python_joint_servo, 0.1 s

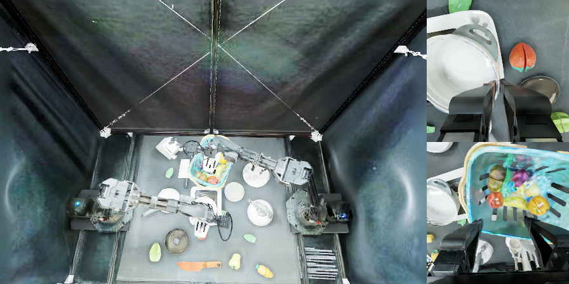R joints -24 28 -27 5 86 -9, 179 -5 177, -6 8 -99, 97 -25 -8, 65. L joints -7 20 -3 -1 73 2, -55 42 104, -1 4 -100, -98 17 1, 2. Camera -211 11 1255, 43 -2 -90, 1 -100 2
right.servo_j([-0.419, 0.483, -0.480, 0.095, 1.499, -0.154])
right.gripper.move(0.065)
left.servo_j([-0.120, 0.353, -0.053, -0.012, 1.272, 0.036])
left.gripper.move(0.002)

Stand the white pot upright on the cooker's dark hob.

left.servo_j([-0.109, 0.346, -0.074, -0.007, 1.266, 0.038])
left.gripper.move(0.000)
